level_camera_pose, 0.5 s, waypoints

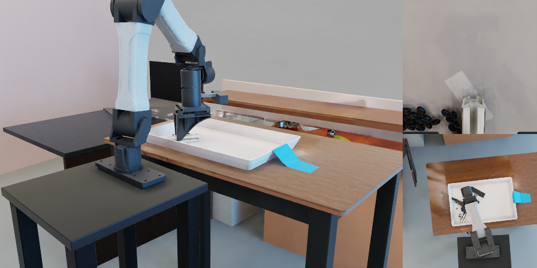R -70 314 1076, 2 100 1, 24 0 -97, 17. Camera 336, 0 28 96, 100 0 0
R482578519502600501524500403017

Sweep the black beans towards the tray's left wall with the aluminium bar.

R480581525499600497480497402000
